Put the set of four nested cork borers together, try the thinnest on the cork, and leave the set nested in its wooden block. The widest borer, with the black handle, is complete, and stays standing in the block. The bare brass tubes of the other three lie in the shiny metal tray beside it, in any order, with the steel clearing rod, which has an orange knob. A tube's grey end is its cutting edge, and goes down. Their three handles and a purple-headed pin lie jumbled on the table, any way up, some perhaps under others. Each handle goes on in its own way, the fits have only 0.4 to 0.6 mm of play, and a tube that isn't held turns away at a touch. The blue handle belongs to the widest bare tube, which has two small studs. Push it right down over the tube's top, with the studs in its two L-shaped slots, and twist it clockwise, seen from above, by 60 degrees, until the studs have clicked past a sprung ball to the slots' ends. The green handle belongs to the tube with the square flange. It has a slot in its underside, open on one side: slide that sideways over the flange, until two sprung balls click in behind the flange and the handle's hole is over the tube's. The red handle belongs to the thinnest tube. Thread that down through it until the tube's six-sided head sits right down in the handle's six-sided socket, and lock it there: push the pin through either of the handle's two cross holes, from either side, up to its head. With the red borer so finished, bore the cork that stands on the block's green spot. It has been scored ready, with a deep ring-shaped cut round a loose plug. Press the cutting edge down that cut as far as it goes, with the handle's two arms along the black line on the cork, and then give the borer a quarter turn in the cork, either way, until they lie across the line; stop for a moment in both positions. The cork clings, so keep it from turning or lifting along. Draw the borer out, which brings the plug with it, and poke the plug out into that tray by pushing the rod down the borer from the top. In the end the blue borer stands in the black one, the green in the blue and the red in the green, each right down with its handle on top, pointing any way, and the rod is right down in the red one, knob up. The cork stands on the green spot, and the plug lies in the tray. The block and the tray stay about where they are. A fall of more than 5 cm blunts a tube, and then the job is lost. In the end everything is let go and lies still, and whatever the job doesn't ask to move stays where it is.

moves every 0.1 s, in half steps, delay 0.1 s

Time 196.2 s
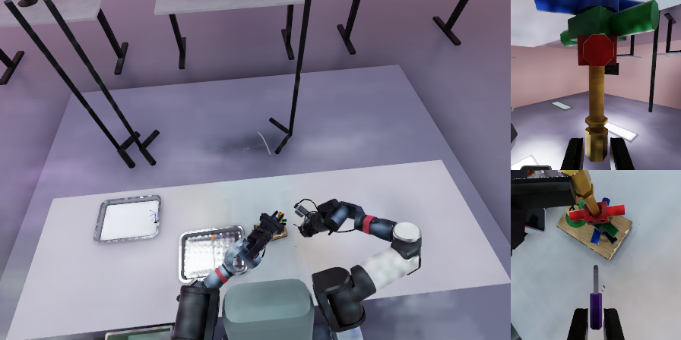C558 R547805362454588511561522576010e618717317 L523801379561519577421499562019e437786286

L498546502
L498520502
L498508500
hold
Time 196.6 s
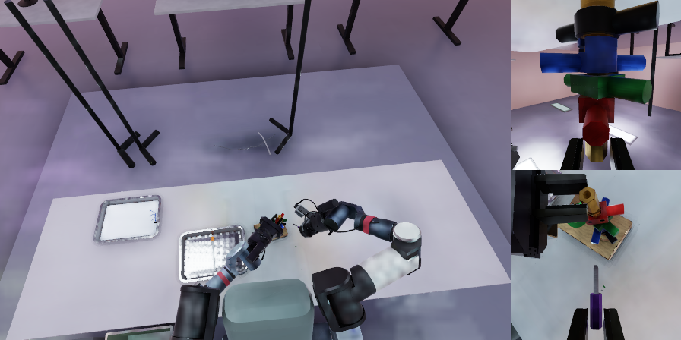C558 R547805362454588511561522576010e618717317 L523807379560520577421499562019e440787283

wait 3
L500502500500496498490
L500506500500494498490
L500512500
L500514500
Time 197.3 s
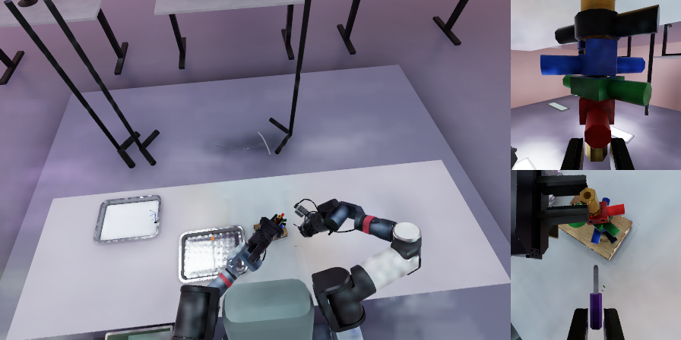C558 R547805362454588511561522576010e618717317 L523808379559519579420500560019e442788281

L500514500
L500516500
L500516500
L500516500
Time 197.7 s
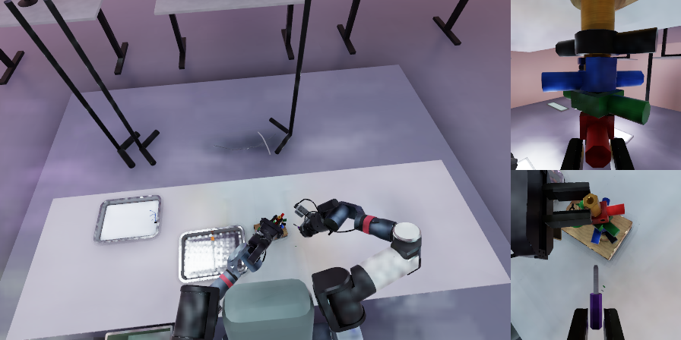C558 R547805362454588511561522576010e618717317 L523811379559519579420500560019e444788280

L500508500
hold
hold
hold
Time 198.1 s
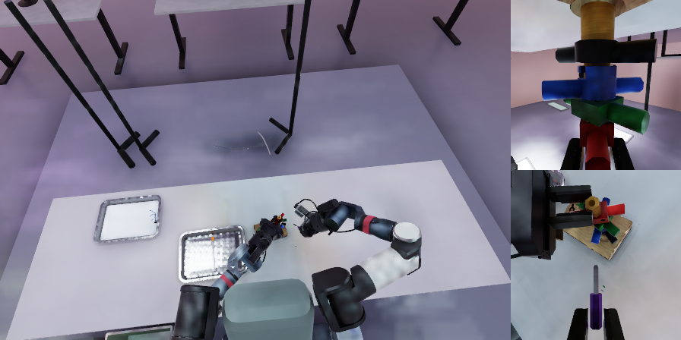C558 R547805362454588511561522576010e618717318 L523812379559519579420500560019e444788280

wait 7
R491512509
R482524516502500502490
R473536523502498504490
R469544527501498506490
R467542527
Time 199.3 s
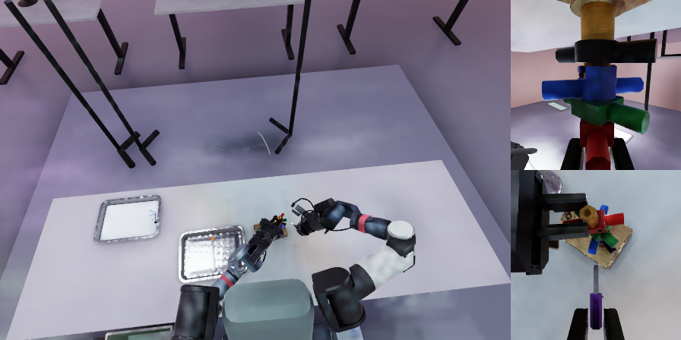C558 R542811367452587512560523577010e615723321 L523812379558519579420500559019e445788280

R469538523502498502490
R474522519
R478512516
R489504511
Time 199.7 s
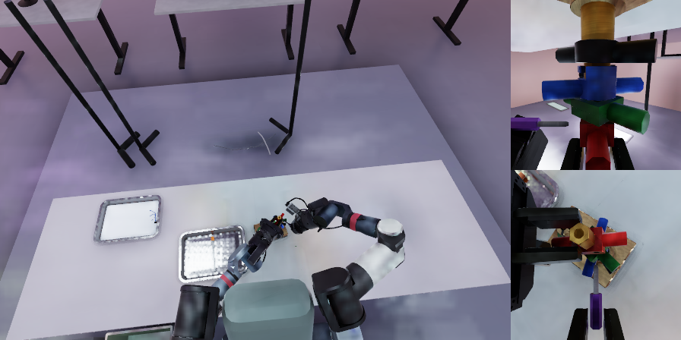C558 R536816371450586512559523578010e611729325 L523812379558519579420500559019e445788280

R496502502
R502502500
hold
hold
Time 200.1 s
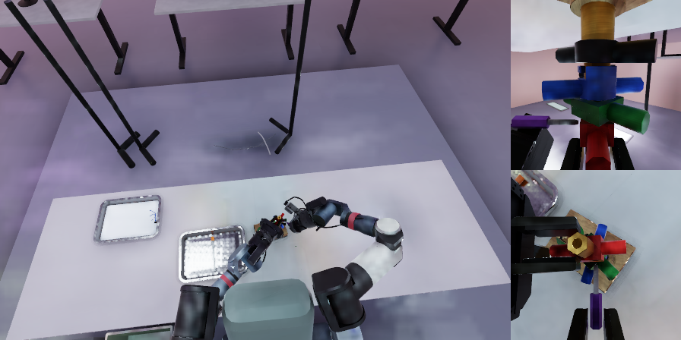C558 R536816372451586512559523578010e610730326 L523812379558519579420500559019e445788280

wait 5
R498500500498498500490
hold
hold
R498500502
R496500504
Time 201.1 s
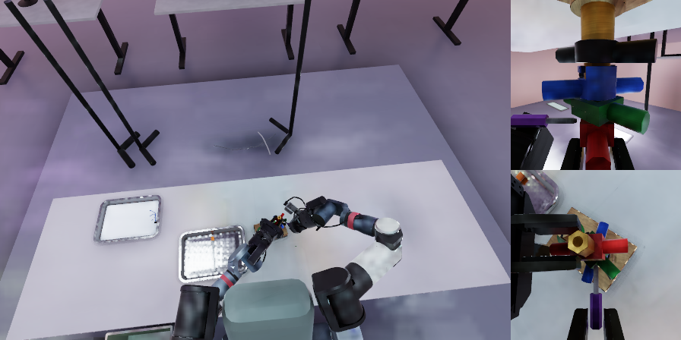C558 R536816372451586511558523578010e610730327 L523812379558519579420500559019e445788280

R496500504
R496498504
R498500504
R498500504
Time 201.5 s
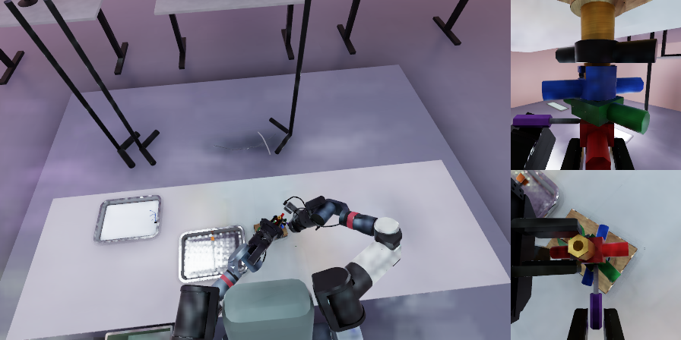C558 R535816372451586511558523578010e610731327 L523812379558519579420500559019e445788280

R496500502
R496500502
R496500502
R496500504
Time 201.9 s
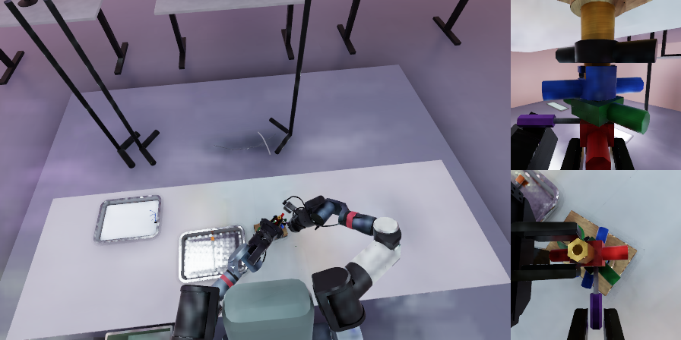C558 R534816373451586511558523578010e609731327 L523812379558519579420500559019e445788280

R496500504
R496500502
hold
hold
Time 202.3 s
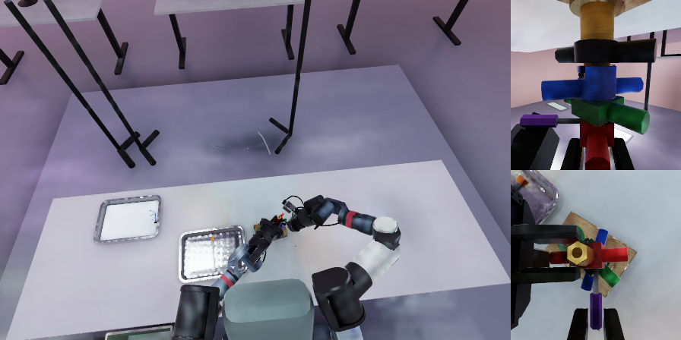C558 R534816373451586511558523578010e609731328 L523812379558519579420500559019e445788280

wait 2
R496500502
R494498503
R491496507
R487496509
R489496507
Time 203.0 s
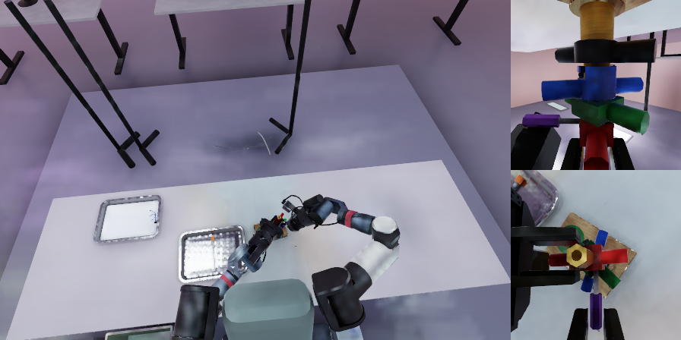C558 R533816374451587511558523578010e608731329 L523812380558519579419500559019e445788280

R491498505500498500490
R491498505498498498490
R491498505
R491500505
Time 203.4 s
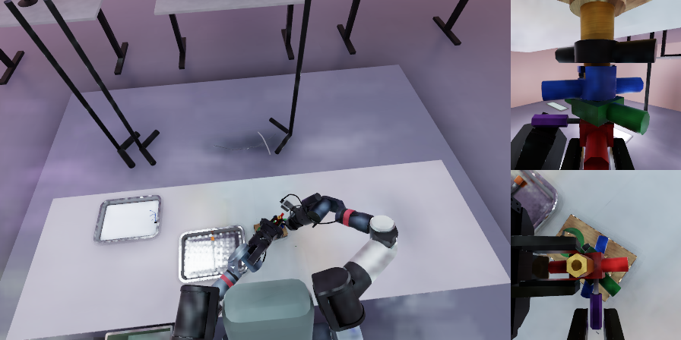C558 R532816375452587510558523578010e607732330 L523812380558519579419500559019e445788280

R494500503
R494500503
R494500503
R494500503
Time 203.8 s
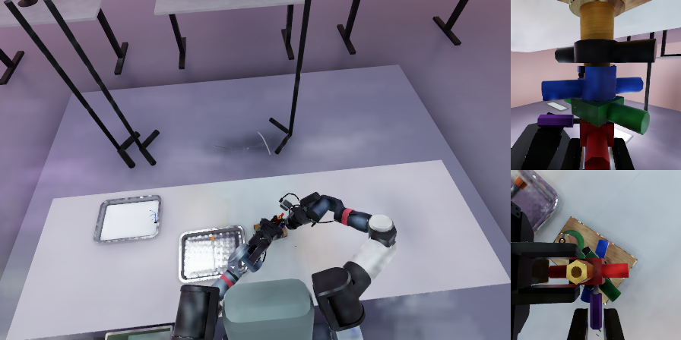C558 R531816376452587510558523578010e606732331 L523812380558519579419500559019e445788280

R494500503
R494500503
R494500503498500498490
R494500501
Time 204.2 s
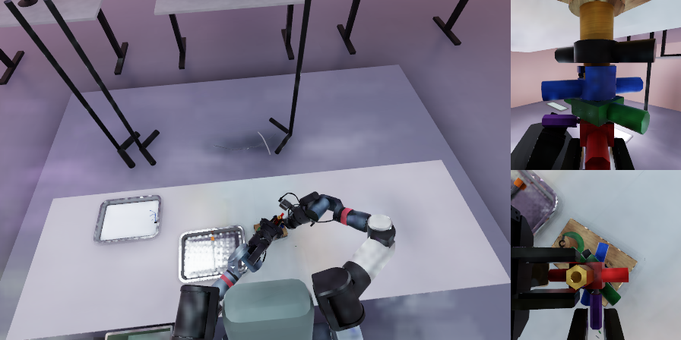C558 R530816376452587509558523578010e605733331 L523812380558519579419500559019e445788280

R496500502
R496500502
R496502502
R496502502
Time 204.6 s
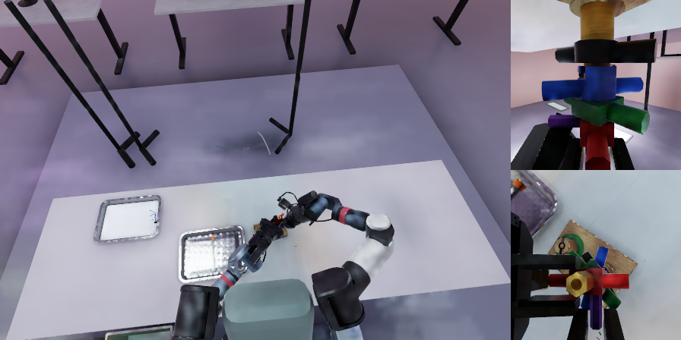C558 R529816377453588509558523578010e604733332 L523812380558519579419500559019e445788280

hold
hold
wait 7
L500502498500500502514
L500502498500500502505
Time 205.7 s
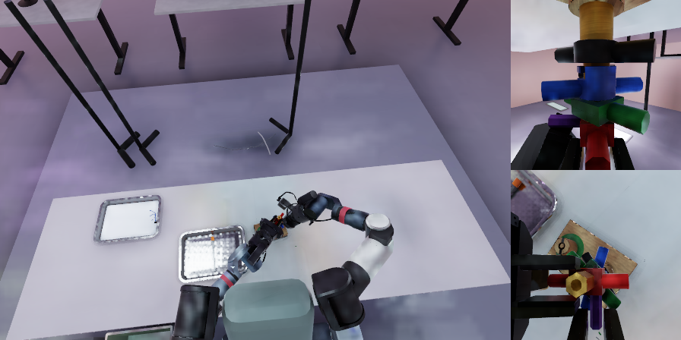C558 R529816377453588509558523578010e604733332 L523812380558519579419500559020e445788280

hold
L504500496
L504500496
L504498496
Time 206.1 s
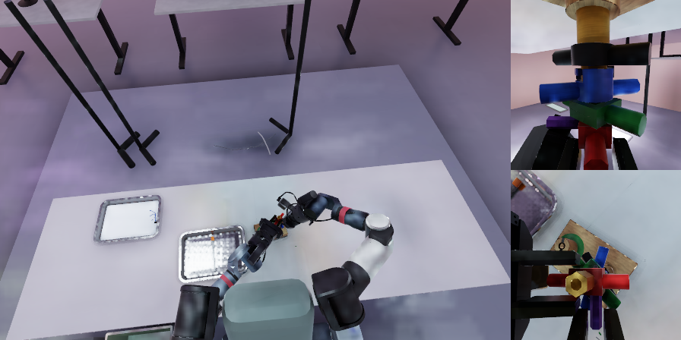C558 R529816377453588509558523578010e604733332 L522812380558519579419500559023e443788278

L504498496
L504498496
L504498496
L489494475
L471488453
L442512441475488511522
L417532445451474523522
L418552461441466528514
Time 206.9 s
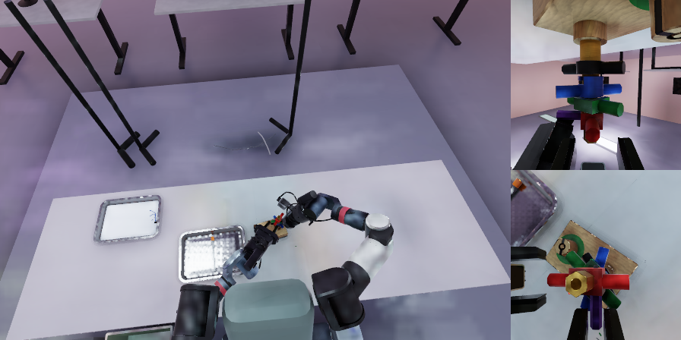C558 R529816377453588509558523578010e604733332 L513815371550534579415502553037e438788274

L424568480438462532500
L456552495457472522500
L479532506479482510500
R500500500500498500514 L491518507492492503500
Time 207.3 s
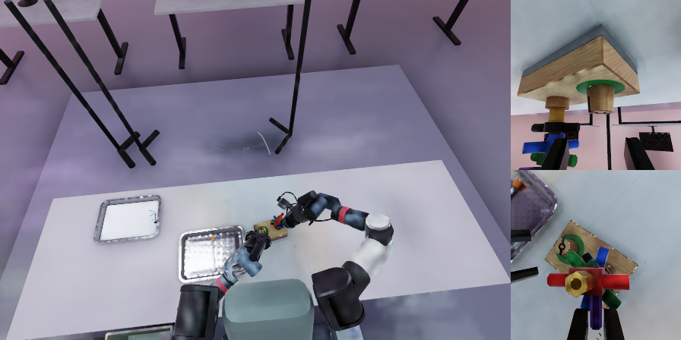C558 R529816377453588509558523578010e604733332 L500829365523570567405501531044e438788276

R500500500500498500508 L497500508e499498512
R500500500498500500506 L501492508
L501492506
L502494504
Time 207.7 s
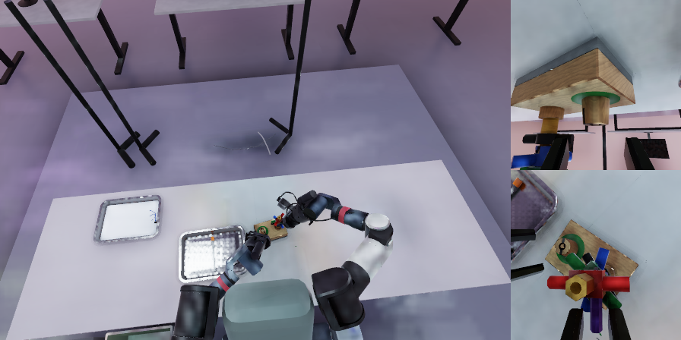C558 R529816377453588508558524578018e603733332 L499830366522571567405501530044e439788278

L502494504
L500494504
L500494504
R511478491500502500515
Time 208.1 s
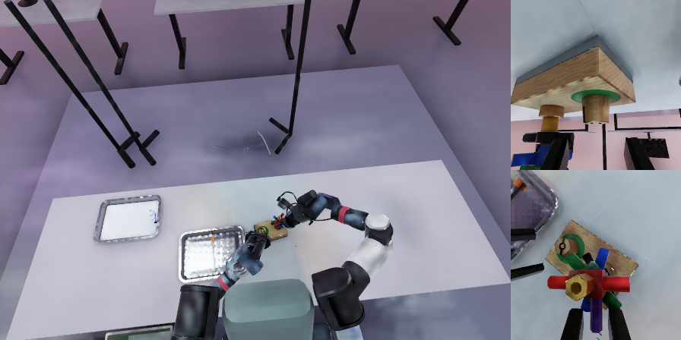C558 R529816377453588508558524578018e604732332 L500830366522571567405501530044e439788278

R522456484500502500515
R515456492483534494509
R504476498479540492500 Le484494520
R492478499473552489500 Le481494524
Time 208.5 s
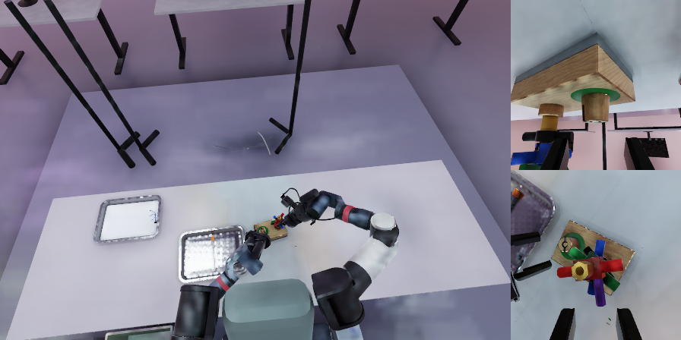C558 R531809376457590509571528564033e605728332 L499829366522570567404502529044e439788279

R490480499463574486500
R485482504477554489500
R485484506475560487500e470510521
R485486506468588480500e459514528
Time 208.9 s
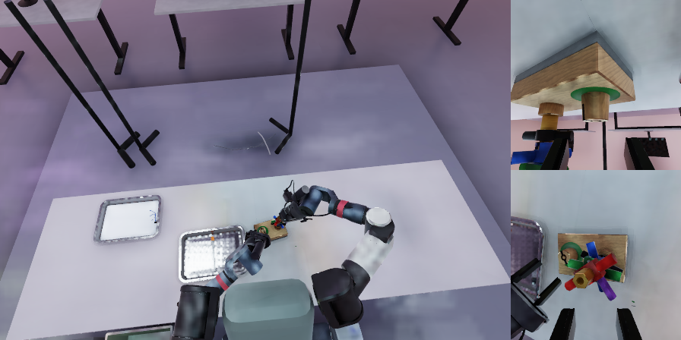C558 R530806375470595505594529515033e599726337 L499829366522570568405501530044e437787281

R473478511470598481500 Le486494521
R473482511474602479500 Le485494523
R474484513478604478500
R477494510484596476500
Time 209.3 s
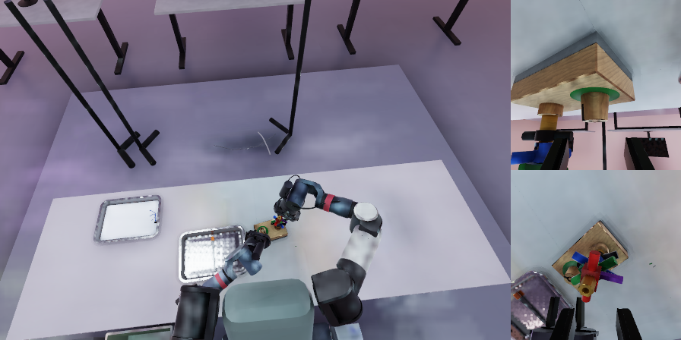C558 R526802377485599502585514449033e590728342 L499829366522570568405501530044e435787282

R479498510490588477500e433520523
R485508504494562483500e452524513
R488514503497538492500
R500512502498516496500
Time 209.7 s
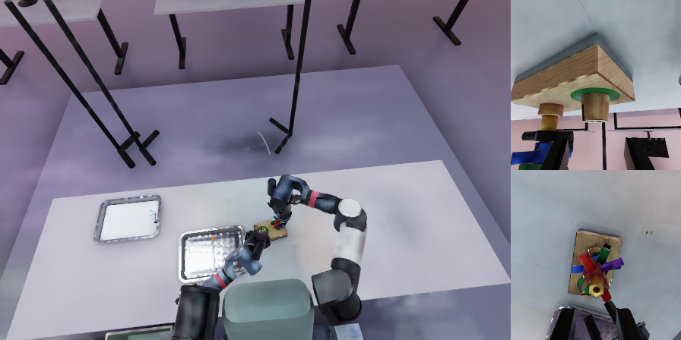C558 R522802379499600500546500411033e578730347 L499829366522570567405501530044e435787283

R502506500
hold
hold
R504516500502504500500
R506532499502506498500
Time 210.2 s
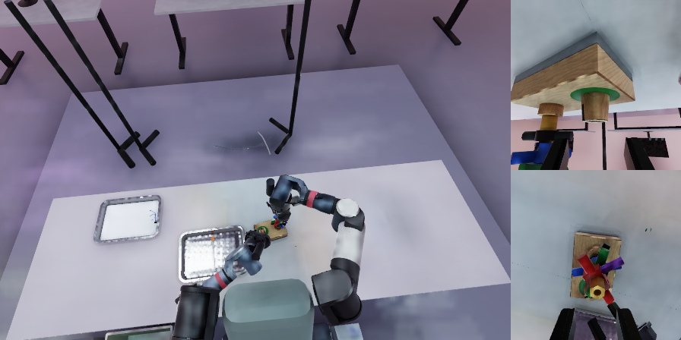C558 R522804379500600500541500409033e577731347 L499829366522570567405501530044e435787283

R506538497
R500538498
R500532500
R500528498
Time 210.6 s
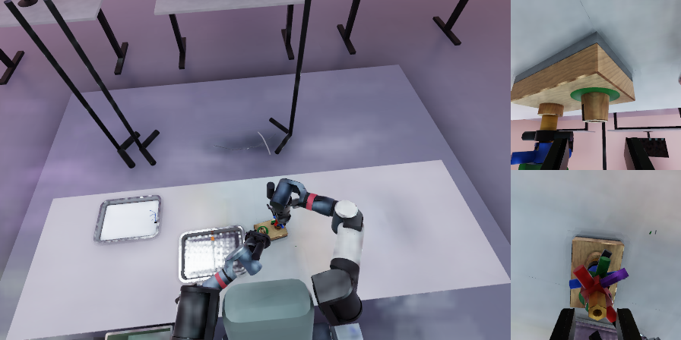C558 R523810379501600501540500408033e577734346 L499829366522570567405501530044e435787283

R500516498500500500467
R500506498500500500467
R500502500500500500480
R500502500500500500483
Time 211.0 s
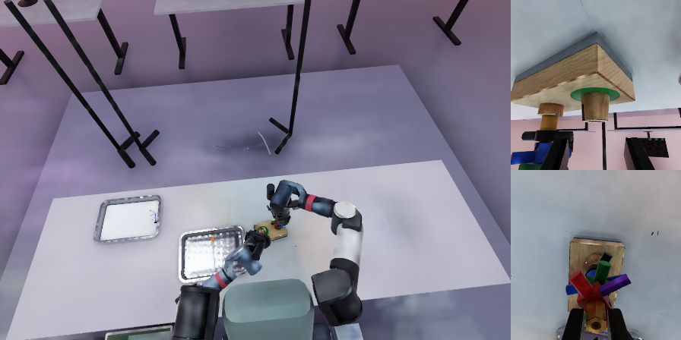C558 R523813379501600500540500408017e576735346 L499829366522570567405501530044e435786283

R500502500500500500483
R500502500500500500483
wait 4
R500476500 L505514511
R500450500 L510528523
R498414500 L511530527
R498396500 L509526527
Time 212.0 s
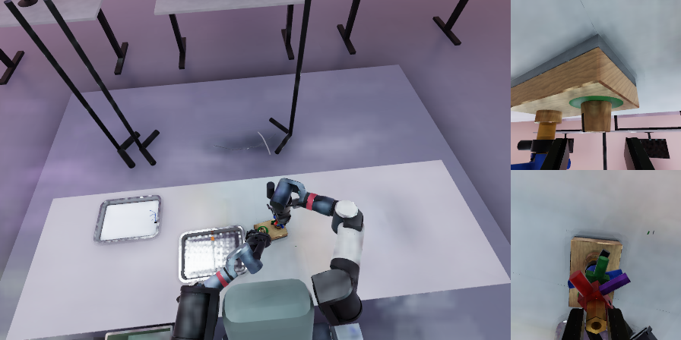C558 R523807379501600500540500408017e577732347 L501833369522571567405501531044e436786285

R498386502 L507522525
R498388502 L508520523
R492392503502484502490 L504510515500500500460
R487394505502468502490 L501502506500500500460
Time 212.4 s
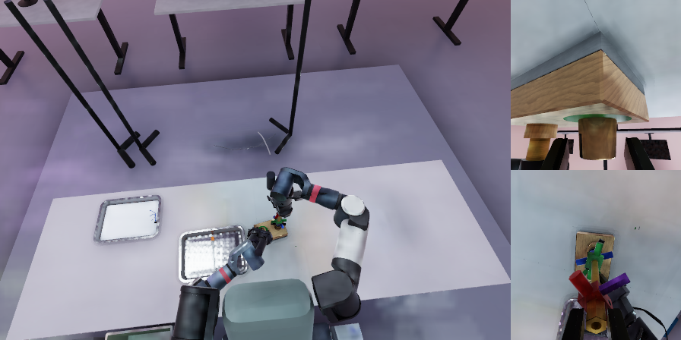C558 R523786378501600500542499409017e578722348 L502837373522571567405501531039e439786288

R475426505502440502490 L500498502500498500468
R467458509502418500490 L498500502500498500468e495496510
R458494501500410500490 L500500502500500500468e493496509
R456510499500410500490
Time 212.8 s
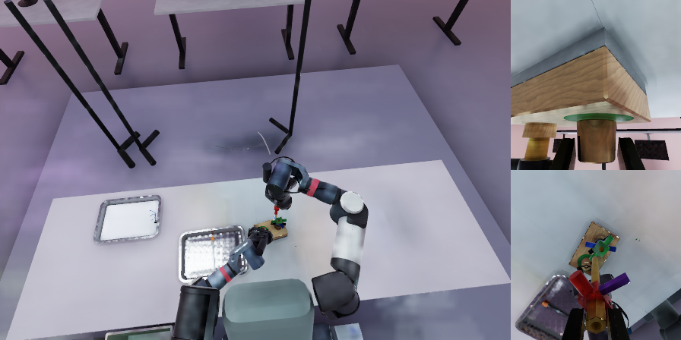C558 R518774379500600501579500439017e574717349 L502837374522571567405501530033e439786289

R454536493500410498490
R453552489500412500490
R458574477500424500490 L498502500
R467588472500438498490e478536500 L498504500
